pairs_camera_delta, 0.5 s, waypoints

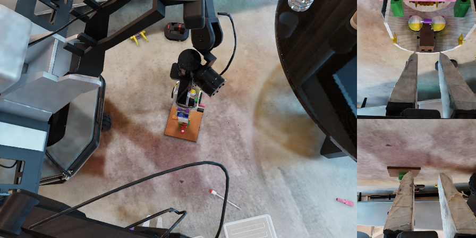R -81 330 797, 4 -29 95, -100 -8 1, 25. L 34 -124 786, 6 11 99, -97 -22 9, 26. Camera 987, 0 -33 -94

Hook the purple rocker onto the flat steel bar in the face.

R: position x=-73 y=+62 z=-10 rotation rx=-9.5 ry=-9.6 rz=+37.6 grip=-1 | L: position x=+0 y=+0 z=+0 rotation rx=+0.1 ry=+0.0 rz=+0.0 grip=-1
